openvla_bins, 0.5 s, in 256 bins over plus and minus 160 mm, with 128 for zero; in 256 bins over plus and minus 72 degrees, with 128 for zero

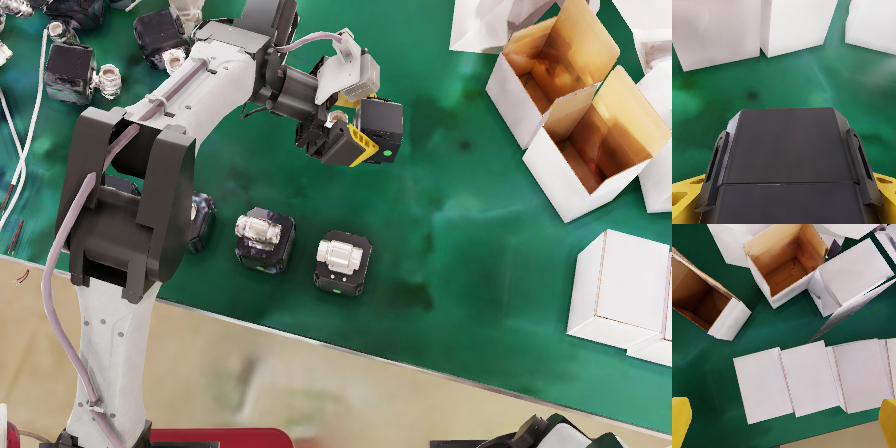R 399 -20 590, 24 -9 97, 87 46 -17, 94. L 43 -127 869, 86 29 41, -4 86 -51, 66. Camera 864, 2 -36 -93

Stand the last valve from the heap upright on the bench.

128 128 128 128 128 128 255 155 183 79 120 72 154 134
